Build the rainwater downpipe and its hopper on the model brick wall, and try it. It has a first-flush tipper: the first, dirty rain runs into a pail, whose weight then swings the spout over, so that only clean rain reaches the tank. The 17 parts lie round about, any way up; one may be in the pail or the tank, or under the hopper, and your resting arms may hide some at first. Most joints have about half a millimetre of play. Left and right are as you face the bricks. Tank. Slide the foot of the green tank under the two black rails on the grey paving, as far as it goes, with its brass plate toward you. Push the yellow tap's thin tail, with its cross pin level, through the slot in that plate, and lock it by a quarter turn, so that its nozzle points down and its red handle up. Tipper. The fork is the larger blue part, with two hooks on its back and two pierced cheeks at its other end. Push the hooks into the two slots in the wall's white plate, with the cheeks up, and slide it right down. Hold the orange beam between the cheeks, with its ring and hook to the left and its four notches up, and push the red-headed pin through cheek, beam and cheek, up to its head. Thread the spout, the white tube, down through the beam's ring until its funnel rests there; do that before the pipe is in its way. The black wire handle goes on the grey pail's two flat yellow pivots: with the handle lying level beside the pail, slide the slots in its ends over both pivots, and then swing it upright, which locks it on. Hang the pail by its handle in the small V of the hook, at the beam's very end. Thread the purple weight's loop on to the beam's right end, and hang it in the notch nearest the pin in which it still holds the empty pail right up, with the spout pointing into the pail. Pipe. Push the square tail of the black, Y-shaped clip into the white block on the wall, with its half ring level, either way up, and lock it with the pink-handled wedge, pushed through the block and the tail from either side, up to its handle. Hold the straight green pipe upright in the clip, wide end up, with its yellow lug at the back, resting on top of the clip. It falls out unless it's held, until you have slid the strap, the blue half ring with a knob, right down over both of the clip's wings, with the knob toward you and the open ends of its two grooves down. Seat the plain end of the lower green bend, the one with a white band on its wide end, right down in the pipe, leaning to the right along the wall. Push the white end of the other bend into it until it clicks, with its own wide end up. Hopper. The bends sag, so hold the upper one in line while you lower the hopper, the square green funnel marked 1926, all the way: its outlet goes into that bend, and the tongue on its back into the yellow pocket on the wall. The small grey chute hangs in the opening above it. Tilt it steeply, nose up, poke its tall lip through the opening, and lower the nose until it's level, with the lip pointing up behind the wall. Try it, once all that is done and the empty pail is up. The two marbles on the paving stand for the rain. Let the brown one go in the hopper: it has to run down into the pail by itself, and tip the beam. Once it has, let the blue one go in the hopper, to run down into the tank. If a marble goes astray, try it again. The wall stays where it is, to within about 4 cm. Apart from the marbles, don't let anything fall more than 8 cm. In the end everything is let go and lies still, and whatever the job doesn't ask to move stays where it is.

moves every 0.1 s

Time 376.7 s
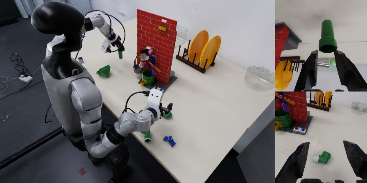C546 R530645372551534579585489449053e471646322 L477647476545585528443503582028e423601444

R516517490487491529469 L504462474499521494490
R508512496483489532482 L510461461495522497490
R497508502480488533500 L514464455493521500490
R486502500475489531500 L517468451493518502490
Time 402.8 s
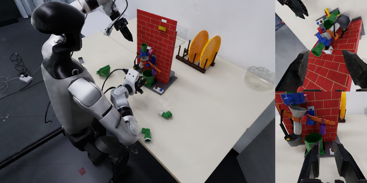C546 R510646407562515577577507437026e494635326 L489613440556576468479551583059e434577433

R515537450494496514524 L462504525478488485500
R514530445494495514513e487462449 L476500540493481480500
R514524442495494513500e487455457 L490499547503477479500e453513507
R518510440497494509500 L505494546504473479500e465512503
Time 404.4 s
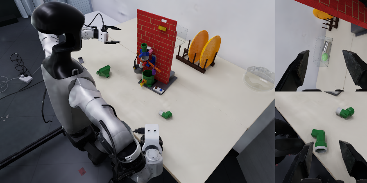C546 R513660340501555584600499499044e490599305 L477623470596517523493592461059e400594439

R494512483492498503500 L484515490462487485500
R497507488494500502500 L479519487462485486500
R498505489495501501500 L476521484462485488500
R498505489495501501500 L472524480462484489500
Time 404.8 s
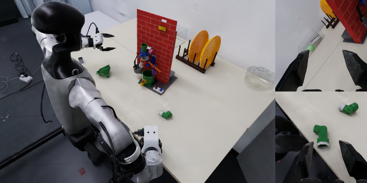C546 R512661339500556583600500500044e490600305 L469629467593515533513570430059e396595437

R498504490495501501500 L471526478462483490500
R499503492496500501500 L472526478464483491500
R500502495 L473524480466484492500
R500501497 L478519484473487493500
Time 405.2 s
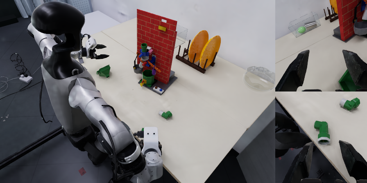C546 R512662337499560580600501500044e490600305 L458639459587523544537530412059e392595435

R500501498 L483514488479490495500
L491508493488495497500
L496504495493498499500
L499503496497499500500
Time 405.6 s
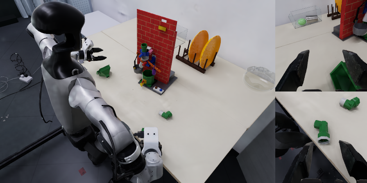C546 R512662336499560580600501500044e490600305 L455641458585525547544517412059e392596434

L499503496
L500504496
L500504496
L500503497
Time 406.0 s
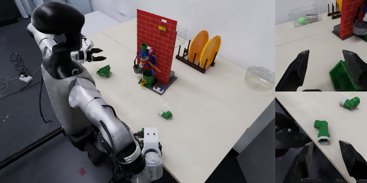C546 R512662336499560580600501500044e490600305 L454642457584526547545516412059e392596434

L500501498
hold
hold
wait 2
R500504504
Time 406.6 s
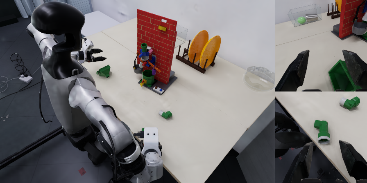C546 R512662336500560580600501500044e490600305 L454642457584527547544515412059e392596434

R500508509
R499512512
R497513513
R497513512
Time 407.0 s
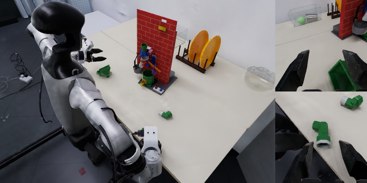C546 R512665340500559580600501499044e489602305 L454642457584527547544515412059e392596434

R497512511499499502500
R498508507
R498504504
R499501502500500500460
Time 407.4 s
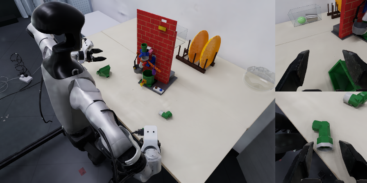C546 R512668342499560580600503499037e489604304 L454642457584527547544515412059e392596434

R499500502500500500460
R499499502500499499470
R499499501500499500473
R500499501500499500473
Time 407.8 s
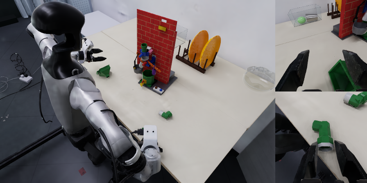C546 R512668343499560580600503499028e490604304 L454642457584527547544515412059e392596434

R500499500500500500473
hold
hold
hold
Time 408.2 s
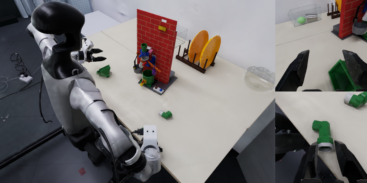C546 R511668343499560580600503500028e490603305 L454642457584527547544515412059e392596434

hold
R501492501
R500484501
R500479502
R501479503
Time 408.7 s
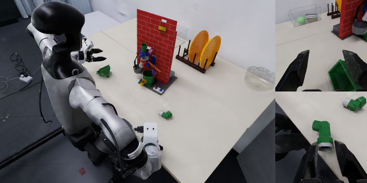C546 R511664342498562579600503500028e491599306 L454642457584527547544515412059e392596434

R501487503
R500494502
hold
hold
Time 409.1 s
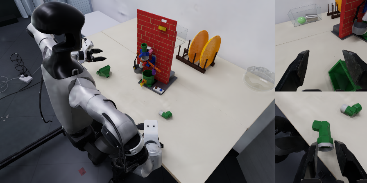C546 R512661343499560580600502499028e492596308 L454642457584527547544515412059e392596434

hold
R499501498
hold
hold
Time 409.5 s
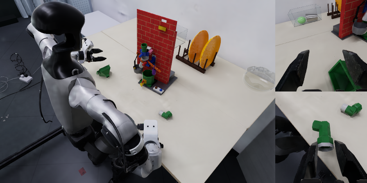C546 R512661343499560580600502499028e492596308 L454642457584527547544515412059e392596434

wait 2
R502495506504495496490
R504489513507490493490
R506479525513482487490
R507473532516477483490
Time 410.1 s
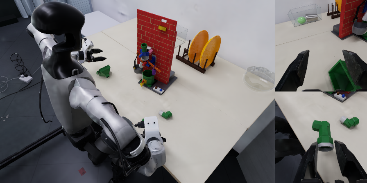C546 R513656349494551586599492512028e492599307 L454642457584527547544515412059e392596434

R507469538518474479490
R507468540517473477490
R506466544516474474490
R507464547516475473490
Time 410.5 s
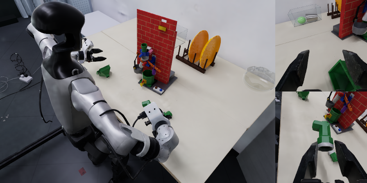C546 R516644364477534591584459536028e494607309 L454642457584527547544515412059e392596434

R506463549515478472490
R507462550514481471490
R506462550513485470490
R506461551513487470490
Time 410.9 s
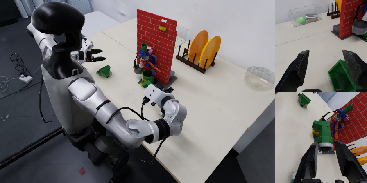C546 R518631383466527590554427543028e501613317 L454642457584527547544515412059e392596434

R505460552514490471490
R504458552514492471490
R501457552513494472490
R499457552513494472490
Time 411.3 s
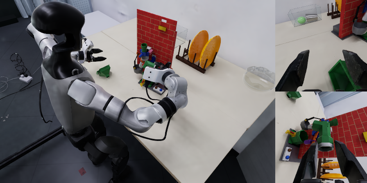C546 R518619400464525590525410535028e507615329 L454642457584527547544515412059e392596434

R494458552512494473490
R491458552511494474490
R488463549509495476490
R487469546508495478490
